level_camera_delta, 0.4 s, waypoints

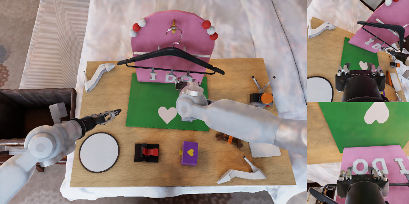R 125 830 482, 7 69 72, -99 -3 12, 53. L -171 768 306, 47 67 57, 84 -55 -5, 61. Camera 1077, -2 91 41, 100 2 0

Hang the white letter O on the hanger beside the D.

R497501499500499500488 L500500500500500500501
